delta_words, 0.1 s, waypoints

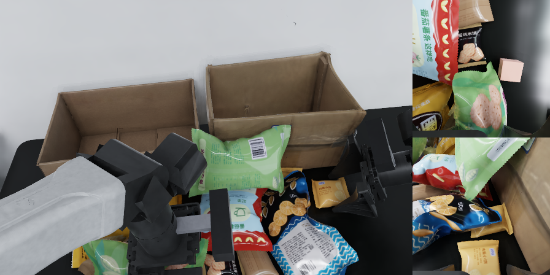R 239 599 399, -86 50 15, 12 -9 99, 74. L -113 530 229, 12 99 6, 3 5 -100, 63. Camera 623, -3 73 68, 100 4 0

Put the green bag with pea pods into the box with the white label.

R right 5 near 13 tipnear 5 ccw 4 tipright 3 close 1 L right 1 tipaway 0 close 6
